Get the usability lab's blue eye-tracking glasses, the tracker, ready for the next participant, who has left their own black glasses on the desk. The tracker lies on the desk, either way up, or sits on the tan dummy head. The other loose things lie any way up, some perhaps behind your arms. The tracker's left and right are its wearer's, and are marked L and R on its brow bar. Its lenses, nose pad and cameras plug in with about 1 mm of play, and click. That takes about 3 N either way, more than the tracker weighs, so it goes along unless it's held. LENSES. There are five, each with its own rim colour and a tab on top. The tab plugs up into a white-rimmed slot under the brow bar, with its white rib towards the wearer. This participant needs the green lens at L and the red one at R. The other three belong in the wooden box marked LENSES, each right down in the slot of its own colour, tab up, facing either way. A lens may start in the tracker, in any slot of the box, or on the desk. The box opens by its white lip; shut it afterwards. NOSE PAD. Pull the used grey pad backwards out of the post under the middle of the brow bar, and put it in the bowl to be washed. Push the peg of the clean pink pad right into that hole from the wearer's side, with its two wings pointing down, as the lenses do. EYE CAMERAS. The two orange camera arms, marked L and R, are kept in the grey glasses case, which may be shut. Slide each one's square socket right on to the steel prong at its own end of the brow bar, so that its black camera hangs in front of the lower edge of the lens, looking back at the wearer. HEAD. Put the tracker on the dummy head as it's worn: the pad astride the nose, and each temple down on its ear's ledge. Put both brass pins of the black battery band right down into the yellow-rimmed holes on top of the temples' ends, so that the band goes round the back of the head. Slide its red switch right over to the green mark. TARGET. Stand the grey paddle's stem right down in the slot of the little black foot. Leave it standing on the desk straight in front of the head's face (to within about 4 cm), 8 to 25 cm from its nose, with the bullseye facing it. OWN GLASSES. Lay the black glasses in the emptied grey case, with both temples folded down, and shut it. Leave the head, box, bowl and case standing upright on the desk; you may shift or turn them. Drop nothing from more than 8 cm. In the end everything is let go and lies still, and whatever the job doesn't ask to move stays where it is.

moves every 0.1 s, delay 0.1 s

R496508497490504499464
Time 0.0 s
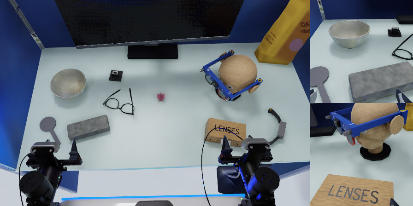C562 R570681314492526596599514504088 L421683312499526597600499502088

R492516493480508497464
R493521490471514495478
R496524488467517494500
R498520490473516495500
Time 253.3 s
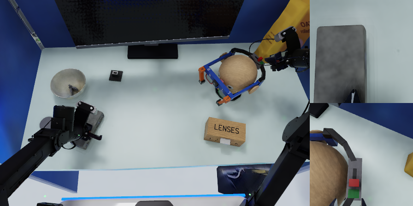C562 R604663383458572555585509552026 L439702330519586548593500462000

L498502500
L498502500
L497501500
L498501500
hold
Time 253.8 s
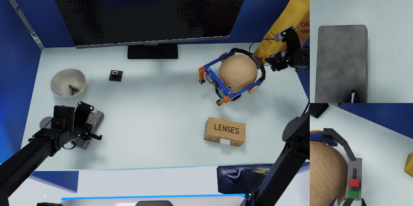C562 R604663383458572555585509552026 L438702330518586548593501463000

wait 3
L500502500
L500504500
L500503500
hold
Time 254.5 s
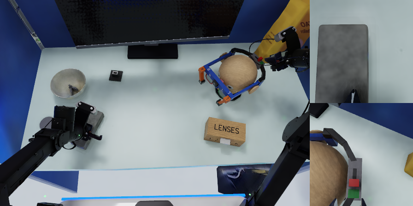C562 R604663383458572555585509552026 L438703330518586548593501463000

hold
hold
hold
L500502500
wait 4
L501489500
L501477500
L505477514504497499500
L509486528507494498500
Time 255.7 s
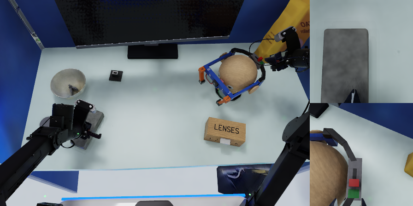C562 R604663383458572555585509552026 L438698331518586549593501464000

L515498547511490497540
L519501563516487497540
L521502570519485496532
L520500572520484495512
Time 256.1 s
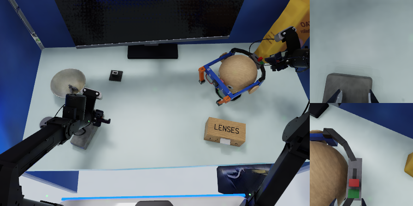C562 R604663383458572555585509552026 L444700348513579560597503475036

L520499572520484495500
L520499571520484496500
L519498566519485496500
L517498562518485496500
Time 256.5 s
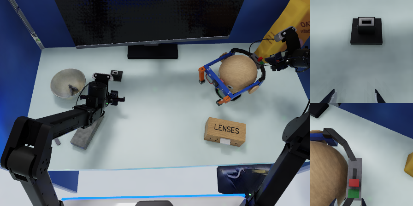C562 R604663383458572555585509552026 L452704375502563577600503495042

L512496548514488496500
L509496535511491497500
L504494520507495498500
L502494508504498499500
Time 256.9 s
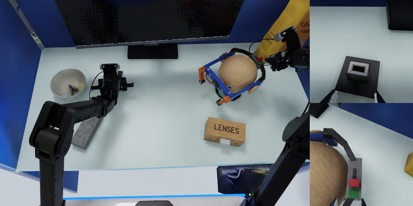C562 R604663383458572555585509552026 L457706391493551586600500508042

L500494503
L500494503
L500494503
L500495503
L500496502
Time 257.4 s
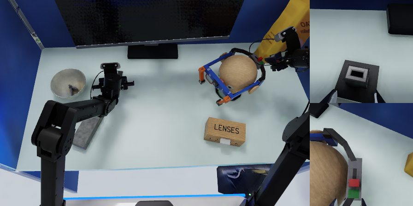C562 R604663383458572555585509552026 L457705392493550586600499509042

L500497501
hold
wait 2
L500502505
L501505509
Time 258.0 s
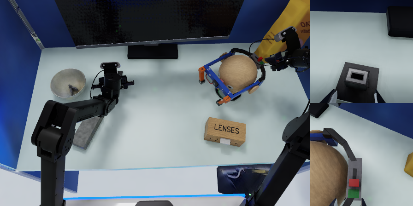C562 R604663383458572555585509552026 L457704393493549587600499509042

L500509510
L500510507
L499507506
L499507506
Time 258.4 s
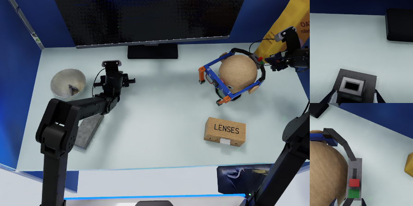C562 R604663383458572555585509552026 L458706396493548587600498509042

L499508506
L500509505
L500507503
L500506500
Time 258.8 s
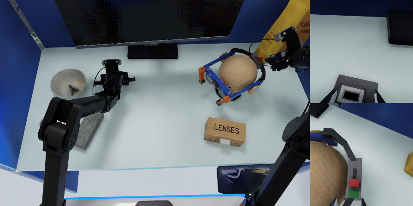C562 R604663383458572555585509552026 L458707399492548588600498510042

L500505499
L500505499
L500505499
L500505499499501501460
L500504499499500501460
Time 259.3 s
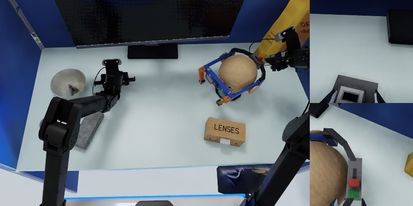C562 R604663383458572555585509552026 L458707399493548587600498509036

L500502499499500500470
L499502499499500500470
L500502499499500500470
L500502499
L500502499
hold
L500502499
L500502499
L500502499
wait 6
L503489497500501501490
L506477494500502501490
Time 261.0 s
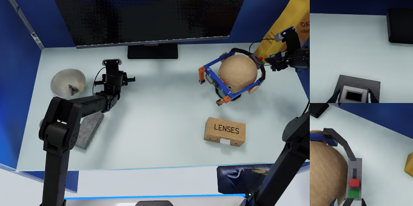C562 R604663383458572555585509552026 L458708399493549587600499509031

L525479482500509500490
L547482474503516499490
L564486467505521499490
L566484466506522498490
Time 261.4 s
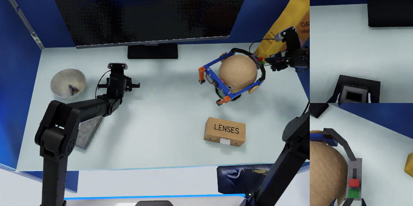C562 R604663383458572555585509552026 L468707389503554584600501496031

L564481467507521497490
L564481467507521497490
L564482467506521497490
L565482466506521497490
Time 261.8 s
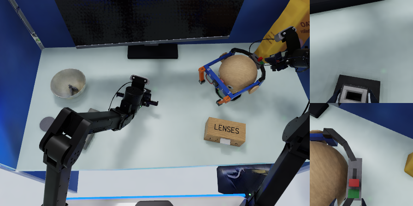C562 R604663383458572555585509552026 L492707373527554580595500468030

L564482465506521497490
L564483465506521496490
L562482466505520496490
L560483468505519496490
